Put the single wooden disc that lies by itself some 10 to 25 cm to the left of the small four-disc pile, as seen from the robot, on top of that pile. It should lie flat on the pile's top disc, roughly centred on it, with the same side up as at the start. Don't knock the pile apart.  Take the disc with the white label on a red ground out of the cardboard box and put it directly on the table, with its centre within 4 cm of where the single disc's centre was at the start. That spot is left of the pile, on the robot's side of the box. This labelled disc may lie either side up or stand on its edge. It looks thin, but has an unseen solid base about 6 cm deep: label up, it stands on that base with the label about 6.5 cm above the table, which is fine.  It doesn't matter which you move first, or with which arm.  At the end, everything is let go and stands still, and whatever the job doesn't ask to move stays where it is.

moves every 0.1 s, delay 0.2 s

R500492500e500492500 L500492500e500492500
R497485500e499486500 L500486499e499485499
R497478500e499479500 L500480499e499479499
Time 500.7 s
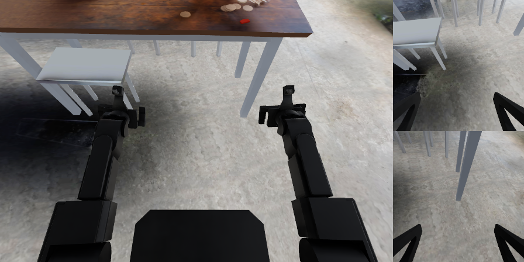C560 R573631351510555583599487497099e578606234 L436631349490555583599514502099e432606231

R497473500e499474500 L500474499e500474499
R498469500e499470500 L500470499e500469499
R498466500e499466500 L500466499e500466499
R498461501e499462500 L500462500e500462500
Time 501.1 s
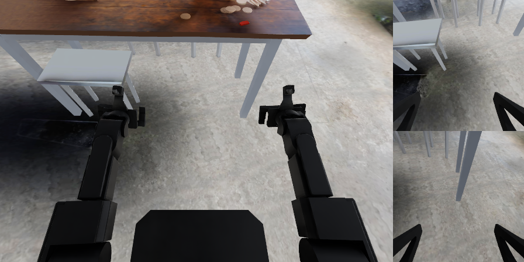C560 R573631351510556583599487497099e578606234 L436631349490556583599514502099e432607231

R499457501e499458500 L501458501e500458499
R499455502e499454500 L500457501e500454499
R499455502e499450500 L500457500e500450499
R498455502e498446500 L499457501e501446499
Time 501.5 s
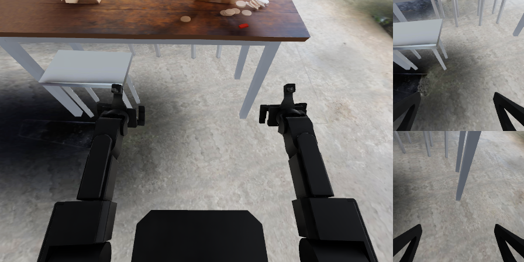C560 R574629351510556582599487497099e579606234 L436628348490557582599514503099e432607231

R498455503e496443500 L499457501e501442499
R498455503e495439500 L499457501e503439499
R499454503e494435500 L499456502e503435499
R498460504e493439499 L499462502e505438498
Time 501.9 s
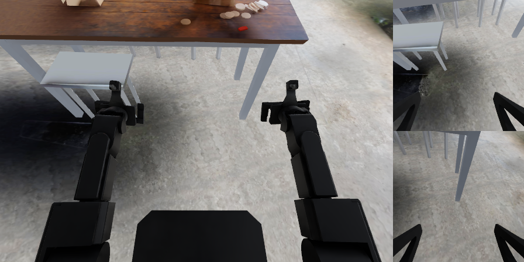C560 R574625350510557582599487497099e580606234 L436625348490557582599514503099e431607231

R498466504e492442499 L499469503e506441498
R498466503e491438499 L499467503e506438498
R498470503e491441499 L499471502e506441498
R498466503e491437499 L499466502e506437498
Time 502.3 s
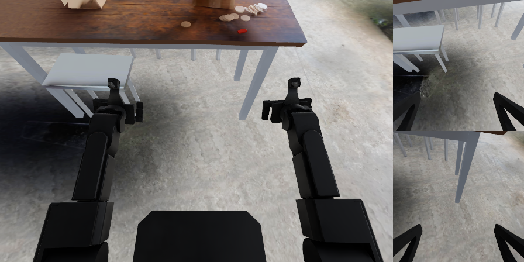C560 R574623351510556582599487497099e580606234 L436623348490556582599514503099e431607231

R499469503e491440499 L499470502e506440498
R498464503e491436499 L499465502e506436498
R499468503e491439499 L499468502e506439498
R498470504e491442499 L499471503e506442498
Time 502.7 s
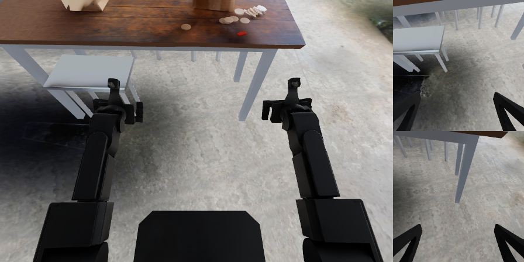C560 R574623350510556582599487497099e580606234 L436623348490557582599514503099e431607231

R498466503e491438499 L499467503e506438498
R499470502e491441499 L499471502e506441498
R498466503e491437499 L499467502e506437498
R499469503e491440499 L499470502e506440498
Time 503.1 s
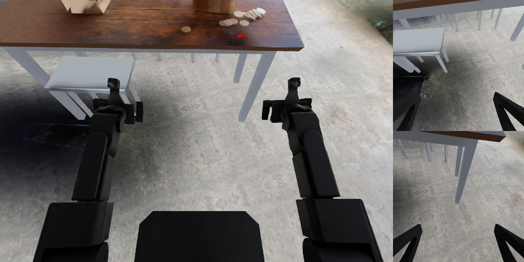C560 R574623350510556582599487497099e580606234 L436623348490556582599514503099e431607231

R498465503e491436499 L499466502e506436498
R499468503e491439499 L499469502e506439498
R498470503e491442499 L499471503e506442499
R499466503e491438499 L499468502e506438498
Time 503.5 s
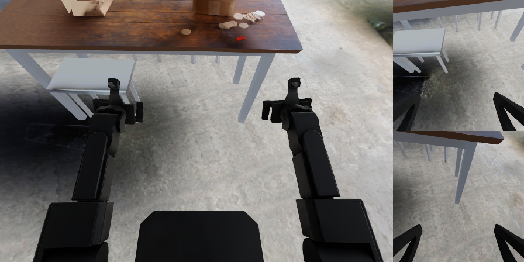C560 R574623350510556582599487497099e580606234 L436623348490556582599514503099e431607231

R499470502e491441499 L499471502e506441498
R499466503e491437499 L499467502e506437498
R499469503e491440499 L499470502e506440498
R499465503e491436499 L499466502e506436498
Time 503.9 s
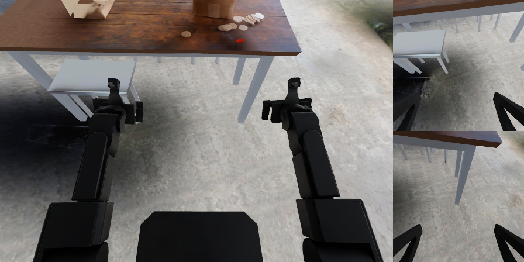C560 R574623350510556582599487497099e580606234 L436623348490556582599514503099e431607231

R499468503e491439499 L499469502e506439498
R498470503e491442499 L499472502e506442498
R499467503e491438499 L499468502e506438498
R499470502e491441499 L499471502e506441498
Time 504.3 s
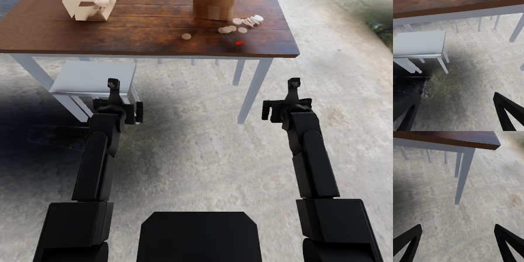C560 R574623351510556582599487497099e580606234 L436623348490556582599514503099e431607231

R499466503e491437499 L499467502e506437498
R499469503e491440499 L499470502e506440498
R499465503e491436499 L499466502e506436498
R499468503e491439499 L499469502e506439498
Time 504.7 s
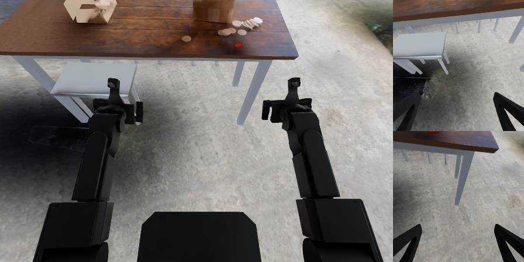C560 R574623350510556582599487497099e580606234 L436623348490556582599514503099e431607231

R499470503e491442499 L499472502e506442498
R499467503e491438499 L499468502e506438498
R499470502e491441499 L499471502e506441498
R499466503e491437499 L499467502e506437498
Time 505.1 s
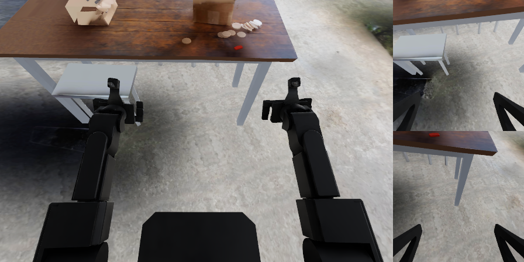C560 R574623351510556582599487497099e580606234 L436623348490556582599514503099e431607231

R499469503e491440499 L499470502e506440498
R498465503e491436499 L499466502e506436498
R499468503e491439499 L499469502e506439498
R498470503e491442499 L499472503e506442498
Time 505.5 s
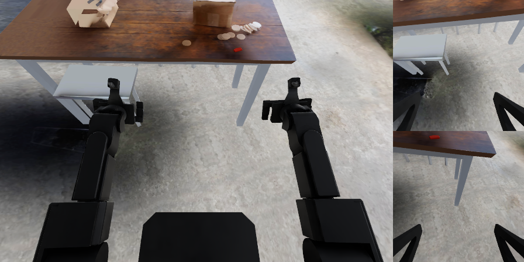C560 R574623350510556582599487497099e580606234 L436623348490556582599514503099e431607231

R499466503e491438499 L499468503e506438498
R499470502e491441499 L499471502e506441498
R499473503e491444499 L499474502e506444498
R499476503e491447499 L499477502e506447498
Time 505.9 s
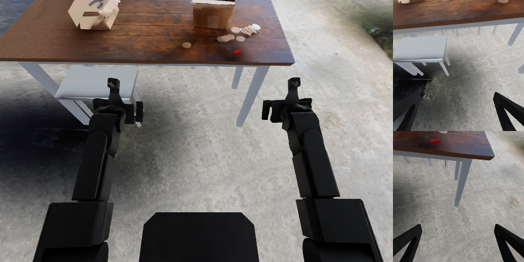C560 R574623351510556583599487497099e580606234 L436623348490556583599514503099e431607231

R499479502e491450499 L499481501e506450499
R499483501e492453499 L499483500e506453498
R499484501e492456499 L499483500e506456498
R499483501e492459499 L500483500e506459499
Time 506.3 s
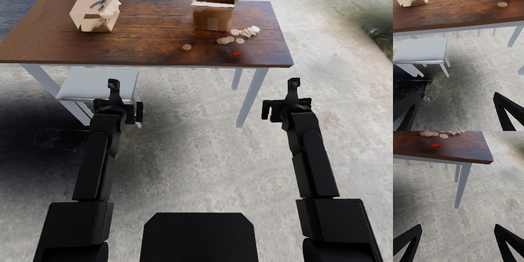C560 R574624351510555583599487497099e580606234 L436624348490555583599514503099e431607231

R498483501e493462499 L499483500e506461498
R498483501e493465499 L500484500e505464498
R499483500e494467499 L499484500e505467499
R500483500e495470499 L500484499e505470499
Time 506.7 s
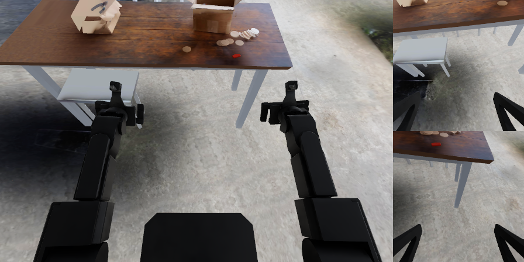C560 R573627351509555583599487498099e579606234 L435627349490555583599515502099e431607231

R500483500e496473499 L501483499e505473499
R500484500e498475499 L502484499e505476499
R500484499e499478499 L502484500e503479499
R500483500e499481499 L500485500e501481500
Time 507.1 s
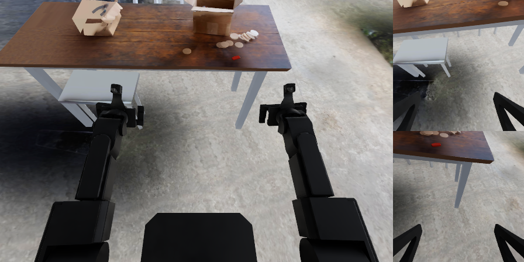C560 R573630351510555583599487497099e579606234 L435630349490555583599514502099e431607231

R500485500e499484499 L500486500e501484499
R500488500e499487499 L500489499e501487499
R500491500e499490499 L500492500e501490499
R499494500 L500495500
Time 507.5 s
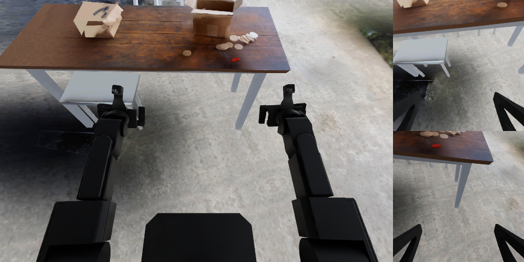C560 R573630351510555583599487497099e578607234 L436630349490556583599514502099e432607231

R499496501 L500497500
R499497501 L500498500
R499497501 L500498500
R499497501
R499497501
R499498500 L500498501
L500498501
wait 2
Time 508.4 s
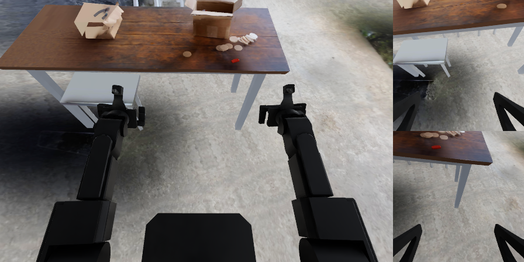C560 R573630351510555583599487497099e578606235 L435630349490556583599514502099e432607232

hold
B505499501
B510498500
B514496500
B518495500
B520495500
B520494500
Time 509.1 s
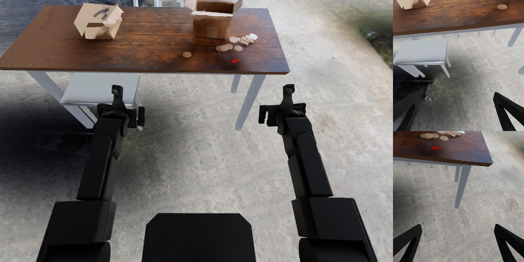C560 R573630351510555583599487497099e578606234 L435630349490556583599514502099e432607231

B520495500
B520494500
B520495500
B520494500
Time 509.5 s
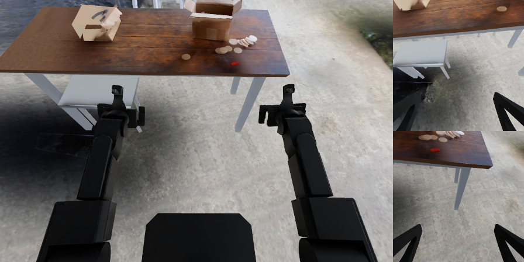C560 R573630351510555583599487497099e578606234 L436630349490556583599514502099e432607231

B520495500
B520494500
B520494500
B520494500
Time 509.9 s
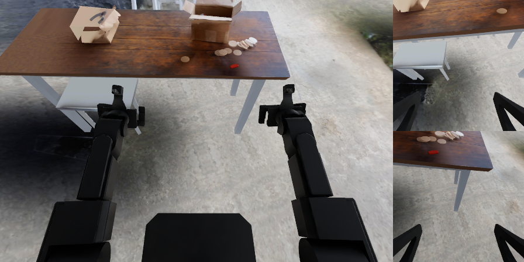C560 R573630351510555583599487497099e578606234 L436630349490556583599514502099e432607231

B520495500
B520495500
B520495500
B520495500
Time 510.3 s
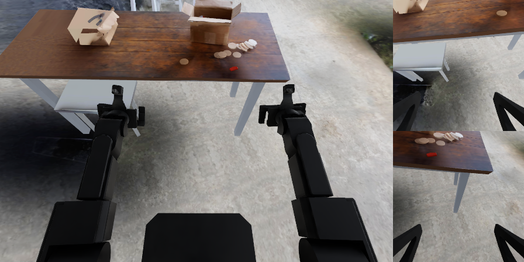C560 R573630351510555583599487497099e578606234 L436630349490556583599514502099e432607231

B520494500
B520494500
B520494500
B520494500
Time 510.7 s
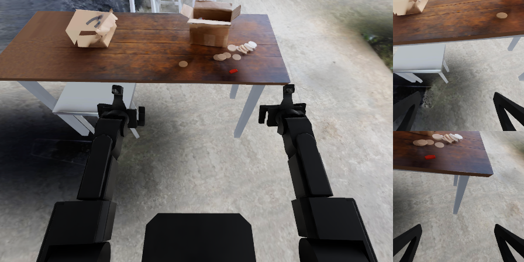C560 R573630351510555583599487497099e578606234 L436630349490556583599514502099e432607231

B520495500
B520495500
B519495500
B519494500
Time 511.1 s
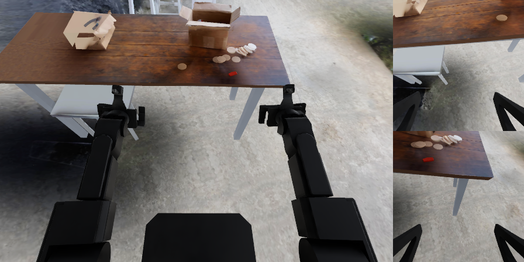C560 R573630351510555583599487497099e578606234 L436630349490556583599514502099e432607231

B519494500
B520494500
B520494500
B520495500
